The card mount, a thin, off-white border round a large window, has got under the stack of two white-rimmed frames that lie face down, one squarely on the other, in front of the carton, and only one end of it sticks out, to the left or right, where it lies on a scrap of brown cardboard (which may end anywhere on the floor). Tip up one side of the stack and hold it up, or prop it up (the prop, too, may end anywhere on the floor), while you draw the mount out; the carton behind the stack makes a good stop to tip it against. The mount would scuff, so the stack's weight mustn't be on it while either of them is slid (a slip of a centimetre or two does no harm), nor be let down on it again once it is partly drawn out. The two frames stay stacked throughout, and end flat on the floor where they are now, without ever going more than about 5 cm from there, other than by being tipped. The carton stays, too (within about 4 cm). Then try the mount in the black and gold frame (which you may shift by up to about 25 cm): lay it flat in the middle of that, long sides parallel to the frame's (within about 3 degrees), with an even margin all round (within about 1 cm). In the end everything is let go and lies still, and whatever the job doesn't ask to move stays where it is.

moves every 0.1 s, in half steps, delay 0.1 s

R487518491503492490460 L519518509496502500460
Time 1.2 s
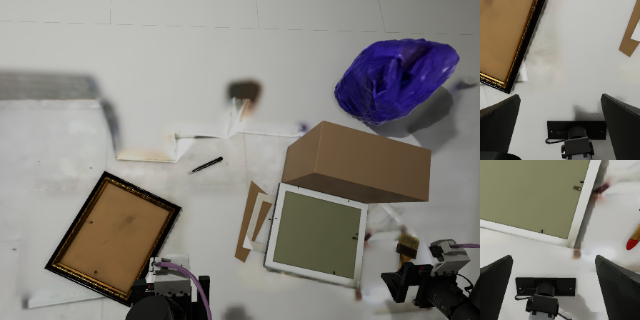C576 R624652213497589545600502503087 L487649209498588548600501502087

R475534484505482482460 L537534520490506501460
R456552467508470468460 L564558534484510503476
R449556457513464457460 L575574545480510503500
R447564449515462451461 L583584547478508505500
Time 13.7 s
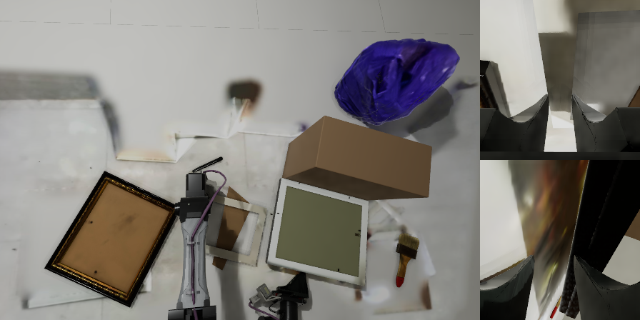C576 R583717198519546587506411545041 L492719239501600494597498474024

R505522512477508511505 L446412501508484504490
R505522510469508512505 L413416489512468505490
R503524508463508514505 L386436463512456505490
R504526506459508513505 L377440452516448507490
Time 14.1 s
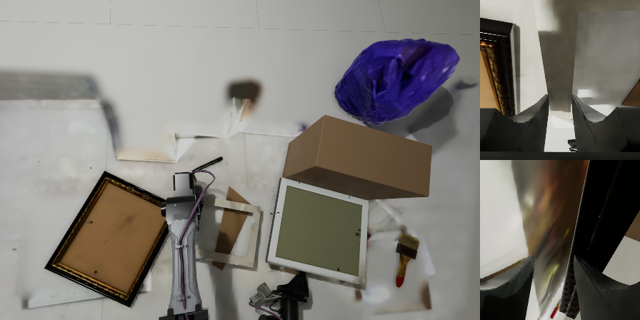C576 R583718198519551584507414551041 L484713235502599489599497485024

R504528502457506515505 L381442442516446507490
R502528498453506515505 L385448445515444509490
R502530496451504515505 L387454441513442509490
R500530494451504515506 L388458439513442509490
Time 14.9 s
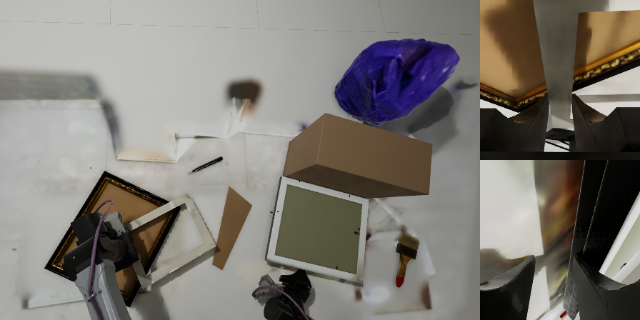C576 R583719197515580558517440578039 L445710211507599491586499551024

R506530504484502505486 L391462477511434513490
R508528506486504505488 L397474480507434510490
R508526506486504505479 L417504483506442506490
R508522506488504505486 L432524492506452506490
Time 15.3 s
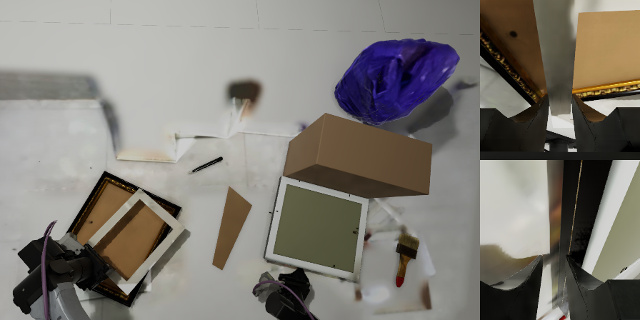C576 R583721199514582556516443580020 L428708203506600495562501578024

R505510490488504505483 L456528501504468506490
R497490480492502505490 L467526510505480508490
R488466463496500504500 L477512511505488508490
R481444459501502508500 L486508505504492506490
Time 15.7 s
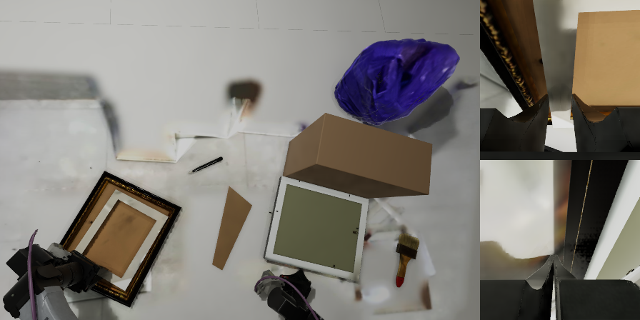C576 R586722197516585549516448584000 L422716202505600496547501588024

R466428462507504514500 L490500503504496504490
R458420469513506519500 L490496503
R459428475513508517500 L492492503
R467436480513510515500 L492492503
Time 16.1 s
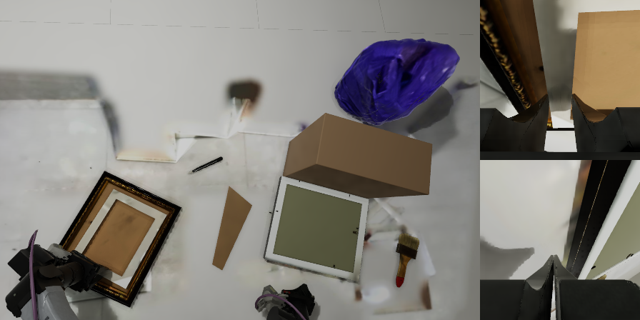C576 R584714188517586547513450586000 L421717202505600496545501589024

R471448486513510515500 L492490503
R474454492513508515500 L492490503
R478464501511508515500 L492488503
R480470507511506513500 L492490503
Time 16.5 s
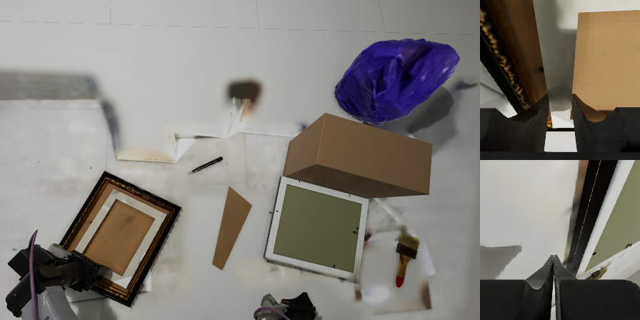C576 R583709184517586548515449585000 L421717202505600497545501589024

R481474509509504513500 L492490503
R483474509509504511500 L492490503
R483474509509502511500 L492490503
R483474509509502511500 L492488503
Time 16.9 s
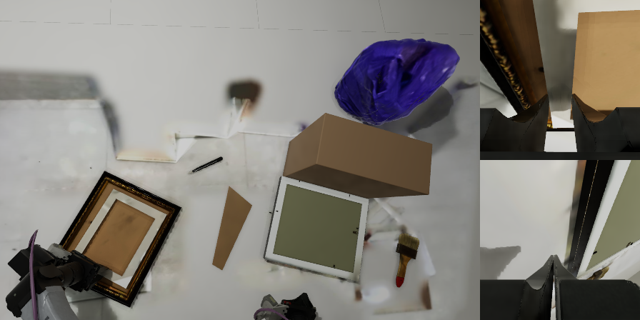C576 R582709184516586549516449584000 L421717202505600497545501589024

R483474509509502511500 L492490503
R483476509507502508500 L492490503
R483476509507502508500 L492490503
R488480507507502508500 L492490503
R492484505506502506500 L492490503
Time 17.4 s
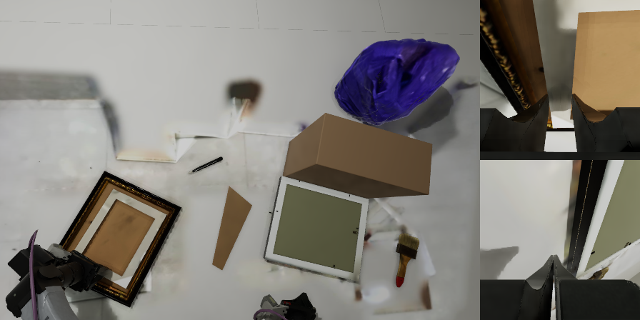C576 R581708184515585550517448584000 L421717202505600497545501589024

R492484505506502506500 L492490503
R492486505506502506500 L492490503
R492486505506502504500 L492490503
R492486503506502504500 L494490504
R492486503504502504500 L494490504
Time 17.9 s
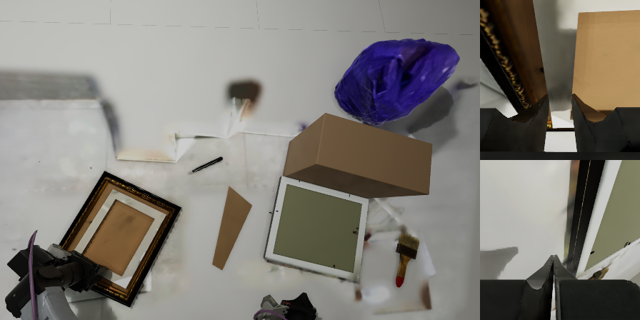C576 R581707184515585550518448583000 L421717202505600497545501589024

R492486505504502504500 L494490504
R490486505504502506500 L494490504
R490486505504502506500 L494490504
R490488505504502506500 L494490506
R490486505504502506500 L496490506
R490486505504502506500 L488492503502498502490
R490486505504502506500 L482492501504496502490
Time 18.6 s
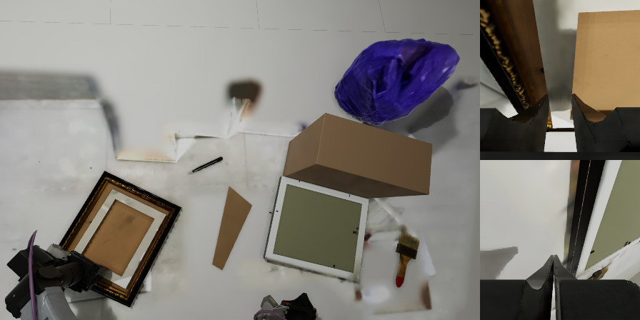C576 R581707184515585550517447583000 L421717202505600497545501589024

R490486505504502506500 L484498501
R490488505504502506500 L494510500
R494490504504502504500 L498510504
R498494504 L502510504
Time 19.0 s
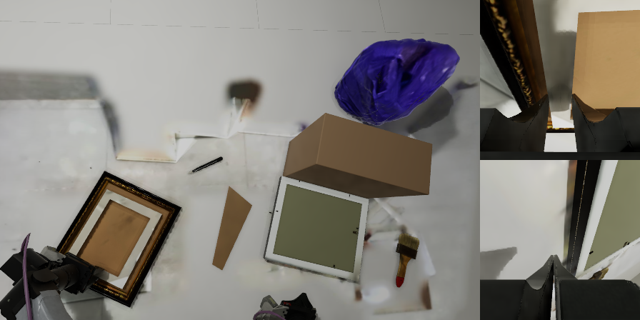C576 R581706184514585551518447583000 L418716202503600498543500590024

R498494502 L504510502
R498494502 L504510502
R498494502 L504510502
R498494504 L504510502
R498494504 L504510502
R498494502 L504508502
R498496502 L504508502
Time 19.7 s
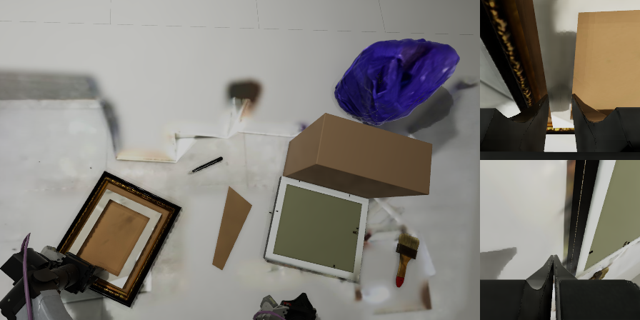C576 R580706184514585551519447583000 L418717202503600499543500590024

R498496502 L504506502
R498496502 L504506502
R498496502 L504506502
R498496502 L504506502
R498496502 L504506502
L504506502
L502504502
hold
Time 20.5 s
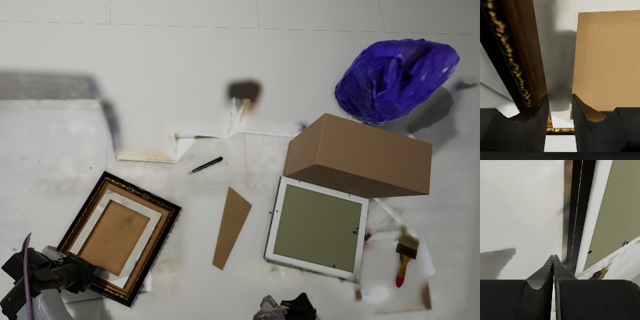C576 R580706185514584552519446582000 L418718202503600498543500590024

hold
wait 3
L502500502500500500514
L502500502500500500510
L500498502500500500507
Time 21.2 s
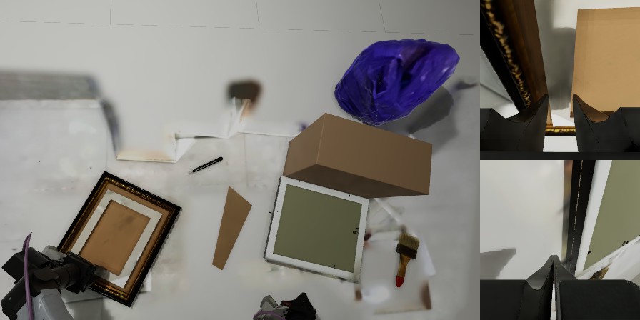C576 R580706185514584552519446582000 L418718202504600498543500590031

hold
hold
hold
L500482502
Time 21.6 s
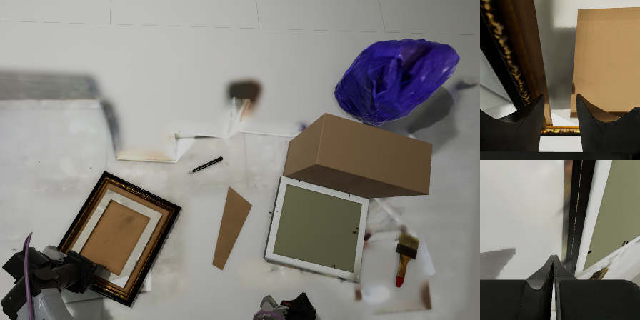C576 R580706185514584552519446582000 L419718202504600498543500590034

L500470502
L500440502
L500416502
L496410506
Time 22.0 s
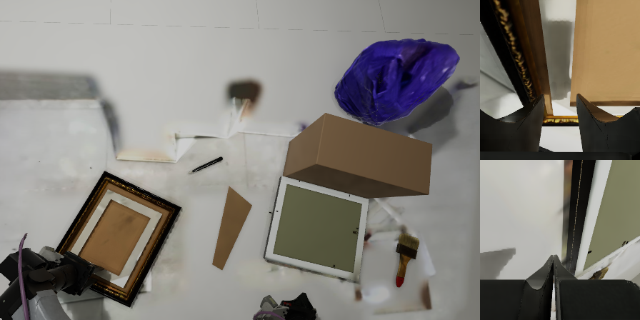C576 R580706185514584552519446582000 L419712201505600497543500590034

L494416508504500504500
L496440504
L496460502
L500482502
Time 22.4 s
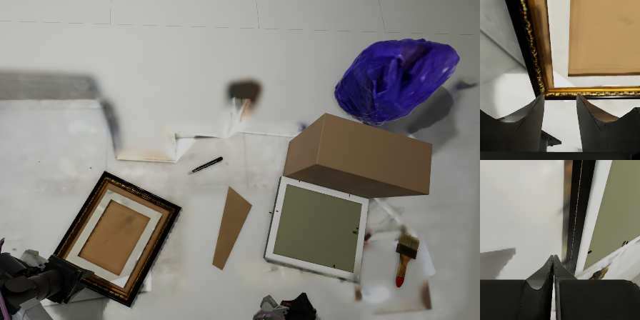C576 R580706185514584552519446582000 L418698202503600499543500590034

L500494502
hold
hold
L504498500
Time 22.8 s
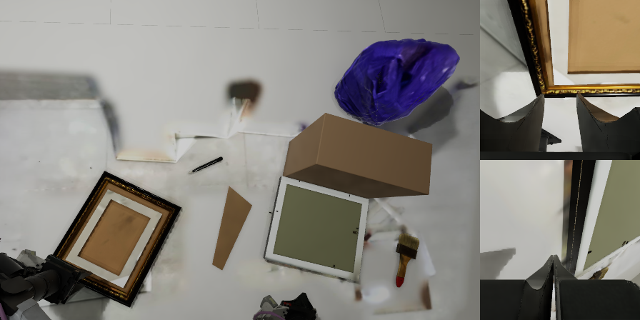C576 R580706185514584552519446582000 L417697202503600499543500590034

L504498500
hold
hold
hold
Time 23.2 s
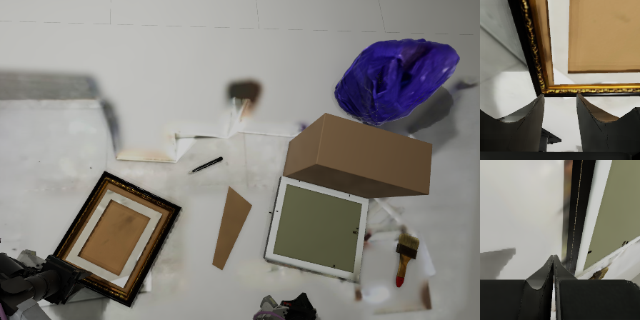C576 R580706185514584552519446582000 L418697202503600499543500590034

hold
hold
hold
hold
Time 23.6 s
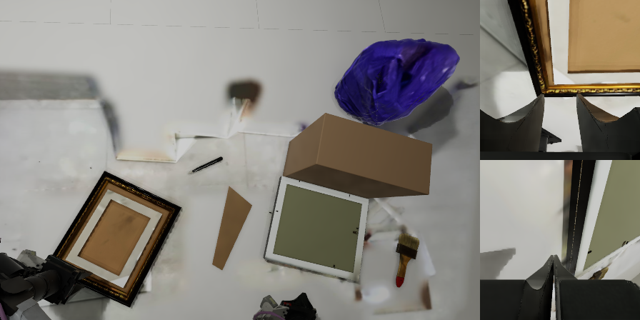C576 R580706185514584552519446582000 L418697202503600499543500590034

hold
hold
hold
hold
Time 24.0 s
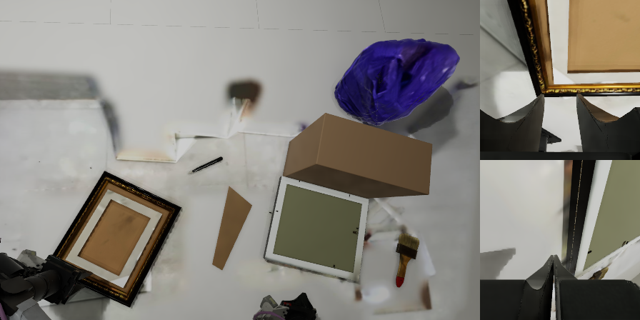C576 R580706185514584552519446582000 L418697202503600499543500590034

hold
hold
hold
hold
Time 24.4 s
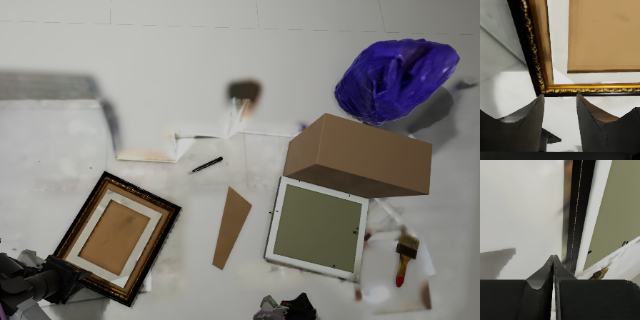C576 R580706185514584552519446582000 L418697202503600499543500590034

done
